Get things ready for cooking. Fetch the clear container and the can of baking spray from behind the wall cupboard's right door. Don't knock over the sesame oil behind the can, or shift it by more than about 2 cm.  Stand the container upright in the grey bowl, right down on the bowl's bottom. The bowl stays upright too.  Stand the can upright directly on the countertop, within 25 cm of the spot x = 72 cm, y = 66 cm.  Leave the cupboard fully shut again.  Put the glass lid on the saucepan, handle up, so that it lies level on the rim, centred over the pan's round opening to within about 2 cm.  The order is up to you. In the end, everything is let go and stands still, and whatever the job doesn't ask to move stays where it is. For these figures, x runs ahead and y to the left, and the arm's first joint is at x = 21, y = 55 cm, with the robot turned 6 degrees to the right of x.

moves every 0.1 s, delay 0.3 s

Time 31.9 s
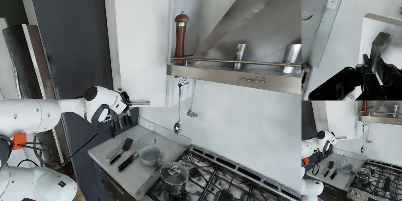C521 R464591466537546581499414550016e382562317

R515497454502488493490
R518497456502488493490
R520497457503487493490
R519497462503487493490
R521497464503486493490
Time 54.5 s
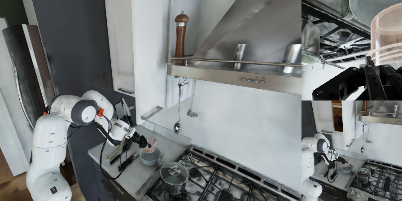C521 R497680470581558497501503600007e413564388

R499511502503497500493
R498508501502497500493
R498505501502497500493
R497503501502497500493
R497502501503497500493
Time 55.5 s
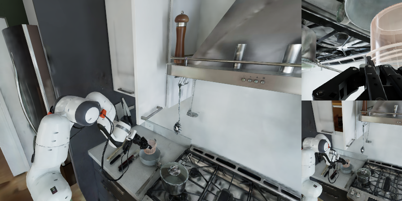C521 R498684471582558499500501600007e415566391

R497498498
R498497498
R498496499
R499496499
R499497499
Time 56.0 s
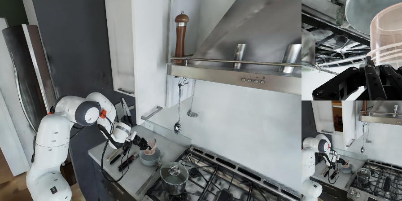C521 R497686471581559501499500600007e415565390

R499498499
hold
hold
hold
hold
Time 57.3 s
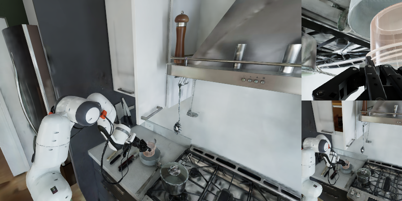C521 R496690469581559501498500600007e416566392

R508520510
R508519510
R508517510
R507516509
R507515509
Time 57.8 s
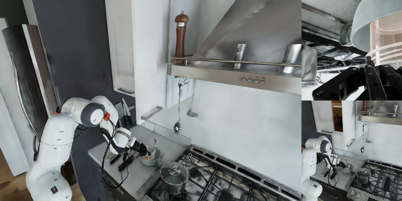C521 R496697468580559501498500600007e418569395

R507515508
R507512508
R507509508
R507507508
R507505508
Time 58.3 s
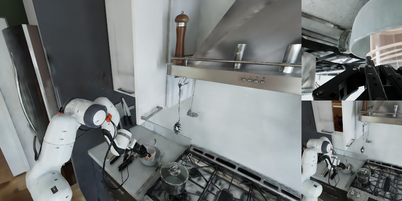C521 R496702469580560501498500600007e420572397

R506505507
R504504504
R502502502
R499503500
R498503499
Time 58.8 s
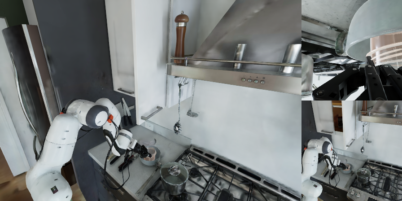C521 R498703470581559501498500600007e421573399

R498503498
R498503498
R498502498
R498502498
R498502498
R498502498
R498502498
R498502498500500500520
R498502498500500500520
R498502498500500500519
R500497501500500500510
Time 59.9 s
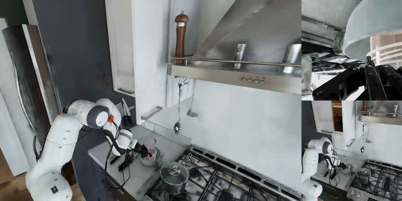C521 R498703471581558501499500600007e422574400

R501492502
R502490503
R502490503
R502491502
R501494501
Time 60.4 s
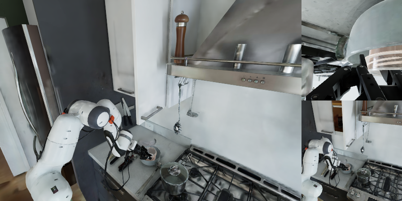C521 R497706470581559500498501600026e422575400

R500497500
hold
R496477496
R493453493
R488432496499495502500
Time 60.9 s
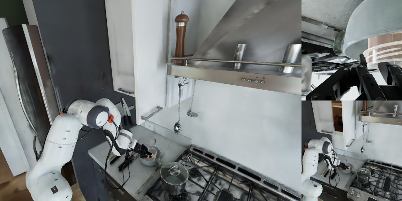C521 R498703471581558501498500600026e421573399

R482420498499491503500
R478418501499486505500
R476420503498484506500
R476423504498483507500
R476425505498483506500
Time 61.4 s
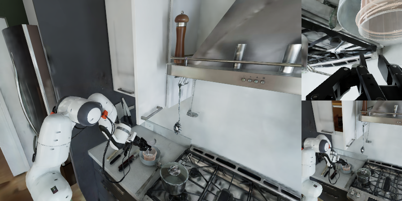C521 R496685474581558506492500600026e415566391

R478425505498485505500
R479425505498486504500
R482425505499488502506
R484425504500489501506
R487426503501491500510
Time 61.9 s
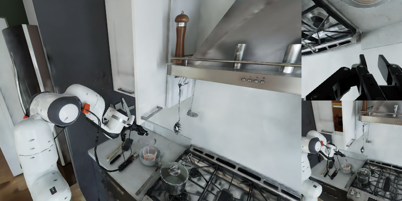C521 R489654480575563522472500596026e402556373

R488425503501492499505
R491424503502494497511
R494422504502496496507
R498422502502499495512
R499422502502500494507
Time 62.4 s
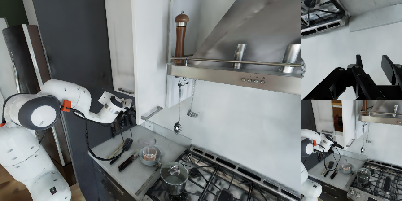C521 R484624482573561531460500592038e391553360

R500422503502500494513
R500422503502500495507
R501422504502501495513
R501421505502501495507
R508423509502501495513
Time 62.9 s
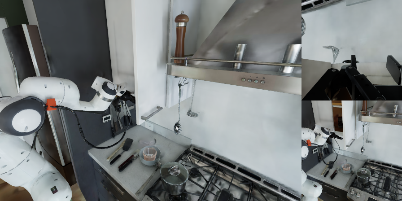C521 R482593482577552536458500591056e385553352

R515425513502500495506
R528446518501500497507
R539466524
R548483528
R544493526
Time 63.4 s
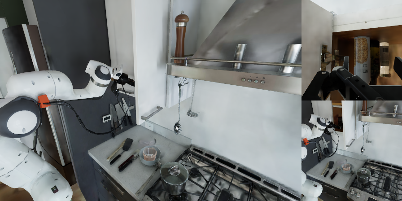C521 R483562482582542538458500591072e384553351

R542498525
R536499523
R533500521
R529500519
R526500517
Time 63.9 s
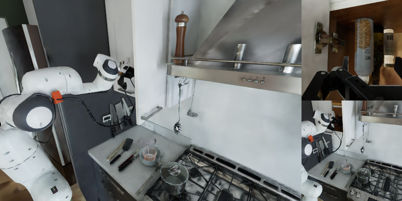C521 R494555488583542537459501591074e390553359

R523500516
R521500514
R519500514
R519501513
R518501513
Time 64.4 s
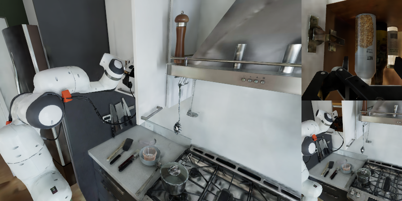C521 R501555491583542536459501591074e395553364

R517502512
R514502511
R512502510
R510501509
R509501509
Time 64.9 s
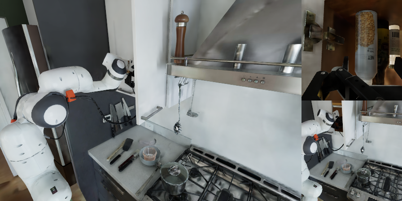C521 R504555493583542536459501591074e397554367

R508501507
R506501505
R503501503
hold
hold
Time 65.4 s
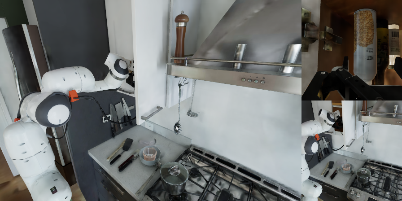C521 R507555495582543538458500591074e399554368

R498499499
R498500499
R498501499
R498501499
R498501499
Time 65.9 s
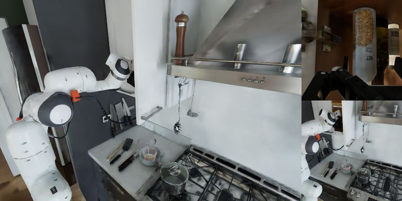C521 R507555496582543538458500591074e400555370

R498501499
R498501499
R498501499
R512502505
R526503510
R526502511
R534501515
R536499517
R536497518
R529496515
R526496514
R523496512
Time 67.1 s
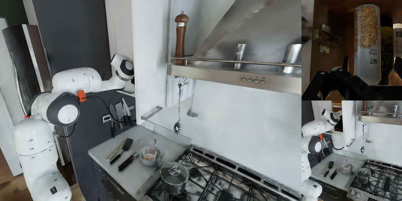C521 R515557499582544537458501591074e405556374

R521496511
R520496510
R519497509
R518497508
R517498507
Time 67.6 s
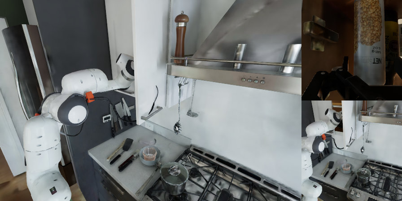C521 R522556502582544538458500591074e410559380

R517498506
R515498505
R512498504
R509498503
R508499502
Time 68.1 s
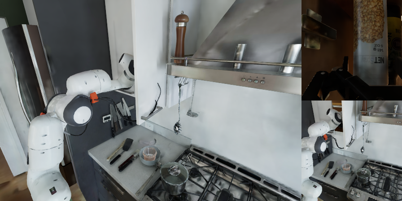C521 R525556504582544538458500591074e412561383

R507499502
R506499501
R504500501
R502500501
hold
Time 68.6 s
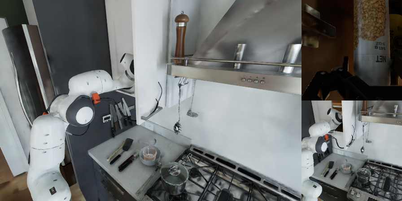C521 R527556505582543538458500591074e414562384

hold
hold
hold
hold
hold
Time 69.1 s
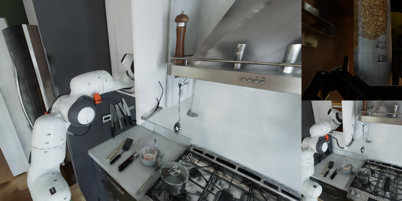C521 R528556506582543538458500591074e415563385

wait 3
R499501499500500500460
R499500499500500500460
R499500499500500500460
R499500499500500500460
R499500499500500500460
R499500499500500500460
R499500499500500500460
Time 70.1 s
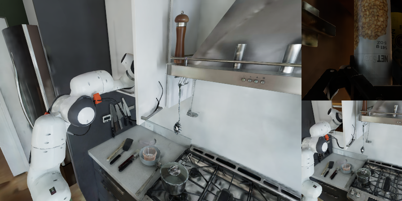C521 R528556505582543538458500591056e415563385

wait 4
R486497492
R473493485
R462489478
R465489478
R462492472
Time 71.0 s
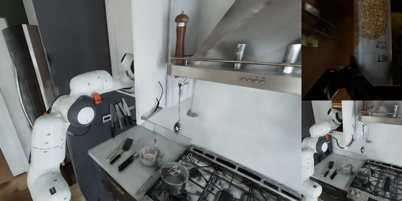C521 R527556505582543538458500591056e414562384

R461496469
R459499467
R465500471
R464500471
R462500470501502497490
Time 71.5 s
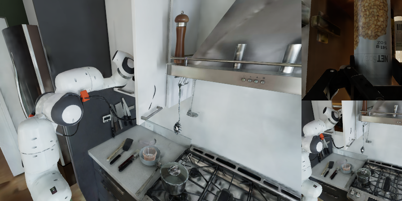C521 R515552498581544539457500590056e405557375

R459500468501502497490
R465499472501502497490
R465505473501502497490
R464512474501503497490
R462518474501503497490
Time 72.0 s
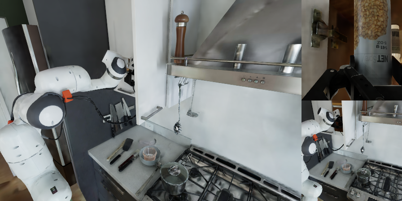C521 R502553489581545538457500590056e395553363

R470514479501503497490
R475520483501504497490
R481527488501505497490
R483535492501506497490
R488529495501505497490
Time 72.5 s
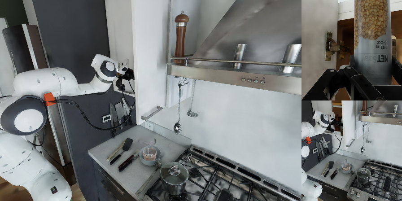C521 R490559481581545537459500591056e386553353

R491529496502506496490
R493529496502506496490
R492533497502507496490
R494526498502505496490
R493527498502505496490
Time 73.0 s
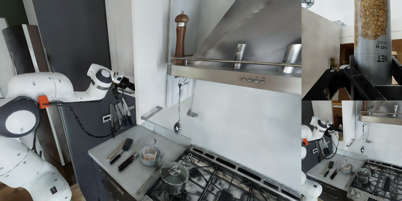C521 R484573479583546532464500593056e382553350

R494528499502505495490
R493532499502506495490
R494525500502505496490
R495527502502505496490
R496528504502505496490
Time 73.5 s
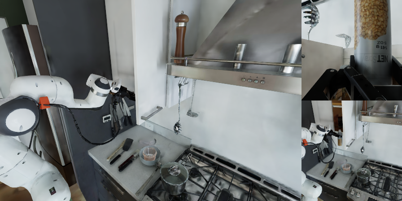C521 R480588478585546526470501595056e380553351

R495533505502505496490
R497527506502504496490
R497528506502504496490
R497529506502504496490
R496534506503504496490
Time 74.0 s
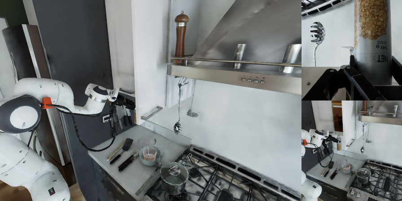C521 R476603477587546520477501597056e380553354

R497527507503503497490
R498529505503503497490
R499530504502503496490
R499534503502503496490
R499528504502502496490
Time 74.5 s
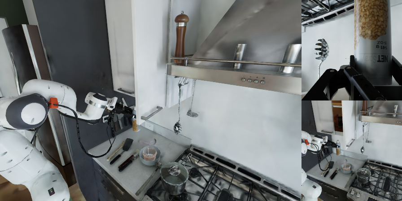C521 R473618476588546515482502598056e382553358

R500529503503502497490
R501531501503502497490
R501535499503502497490
R501528501503501497490
R502530499503500497490
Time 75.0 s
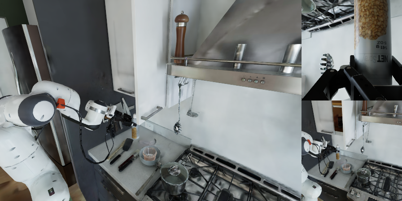C521 R471633474589545510487502599056e385553363

R503530498503500497490
R503535495503500496490
R503528497503500497490
R503529495503499497490
R504530494503498497490
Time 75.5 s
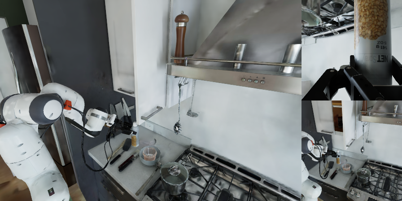C521 R471647469589545507490502600056e389554367

R505533491503498497490
R505528493503498498490
R505529493503498498490
R505531492503498498490
R506535490503498498490
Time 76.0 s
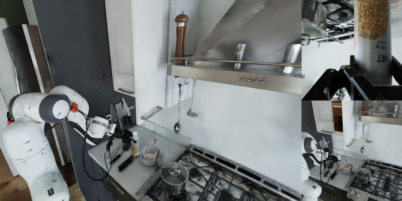C521 R471662463589544506492503600056e393554371

R505529493503498498490
R505532495504498499490
R506531498504498499490
R506531499504498499490
R506528500503498499490
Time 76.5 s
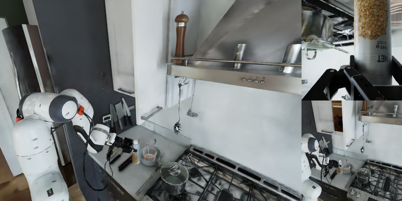C521 R472675456590544506492503600056e398556376

R505524504503498499490
R504520507503498499490
R504516510504498499490
R504513512504498499490
R504511513504498499490
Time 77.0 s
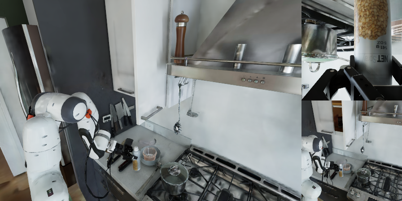C521 R473686452590543506492503600056e404559382

R505509514504498499490
R505509515504498499490
R505509515504498499490
R504507516504498499490
R504505516504497500490
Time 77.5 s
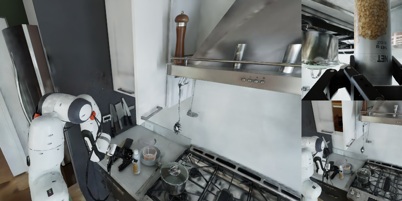C521 R473691451590543506492503600056e408561385

R504502516504497500490
R504500515504497499490
R504499515504498499490
R504499515504498499490
R503500513503498500490
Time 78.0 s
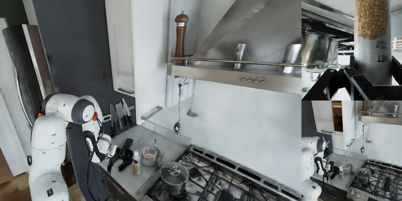C521 R473693451590543506492503600056e410562387

R502501509
R501501504
hold
hold
hold
